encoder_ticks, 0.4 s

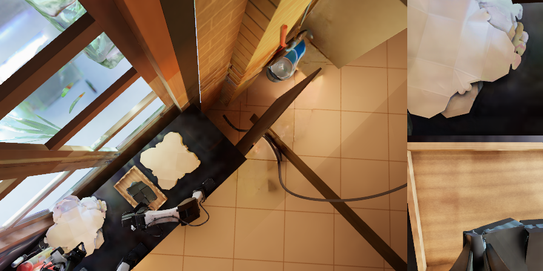R joints 60 97 82 -61 2 -34, 186 1 134, 15 19 -97, 99 5 16, 9. L joints 12 77 97 -84 7 12, 273 353 293, 44 -2 -90, -2 -100 2, 98. Camera 188 -496 1382, 6 -6 -100, -68 -73 0
2729,3153,2976,1359,2069,1664,9,2190,2929,3153,1087,2122,2183,98

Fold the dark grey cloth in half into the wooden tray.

2770,3250,2949,1448,2084,1734,0,2190,2929,3153,1087,2122,2183,98
